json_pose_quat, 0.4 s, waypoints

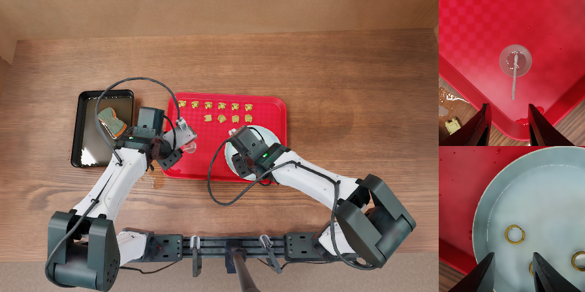R 250 -39 65, 30 16 -94, 42 -91 -3, 34. L 280 169 92, 28 -23 -93, -79 -60 -9, 34. Camera 15 30 928, 31 1 -95, -2 -100 -1
{"right": {"position": [0.250, -0.039, 0.065], "rotation": [0.050, -0.963, -0.208, -0.165], "gripper": 0.034}, "left": {"position": [0.280, 0.169, 0.092], "rotation": [0.040, 0.878, -0.444, 0.177], "gripper": 0.034}}

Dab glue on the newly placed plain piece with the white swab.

{"right": {"rotation": [0.049, -0.963, -0.208, -0.165], "gripper": 0.035}, "left": {"position": [0.287, 0.160, 0.054], "rotation": [0.073, 0.876, -0.452, 0.150], "gripper": 0.035}}
